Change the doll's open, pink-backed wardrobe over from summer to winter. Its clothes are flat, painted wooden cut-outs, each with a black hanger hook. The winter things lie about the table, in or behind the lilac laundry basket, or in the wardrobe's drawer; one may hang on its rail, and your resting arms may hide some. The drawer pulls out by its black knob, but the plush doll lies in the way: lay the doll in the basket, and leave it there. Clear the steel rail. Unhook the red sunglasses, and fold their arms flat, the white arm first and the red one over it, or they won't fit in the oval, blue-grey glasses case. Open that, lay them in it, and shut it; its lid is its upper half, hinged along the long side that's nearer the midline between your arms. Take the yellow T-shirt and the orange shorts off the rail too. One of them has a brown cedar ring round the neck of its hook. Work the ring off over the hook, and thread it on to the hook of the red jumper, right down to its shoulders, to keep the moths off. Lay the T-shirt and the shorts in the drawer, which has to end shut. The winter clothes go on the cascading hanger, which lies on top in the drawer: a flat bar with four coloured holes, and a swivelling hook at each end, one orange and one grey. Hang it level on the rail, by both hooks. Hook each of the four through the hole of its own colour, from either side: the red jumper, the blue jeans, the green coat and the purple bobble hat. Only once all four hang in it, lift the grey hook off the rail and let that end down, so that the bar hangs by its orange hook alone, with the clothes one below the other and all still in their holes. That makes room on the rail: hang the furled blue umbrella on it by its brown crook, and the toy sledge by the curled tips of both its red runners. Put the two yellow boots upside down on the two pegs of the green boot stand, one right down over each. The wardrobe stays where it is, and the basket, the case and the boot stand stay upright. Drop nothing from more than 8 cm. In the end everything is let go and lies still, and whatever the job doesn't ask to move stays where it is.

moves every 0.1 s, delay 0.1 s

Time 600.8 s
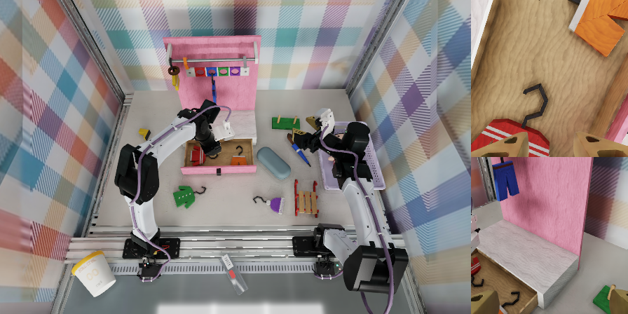C560 R549660373437518576577500564062 L475709379520596518537510408025

L487508505503528517500
L488518501499522515500
L489521496496515512500
L490519493494510509500
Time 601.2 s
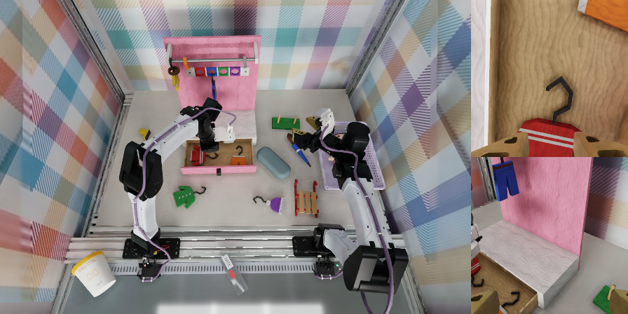C560 R549660373437518576577500564062 L474713383512597519512518402025

L492514493495507507500
L493511493495505506500
L493510493495504506500
L493510493495503505500
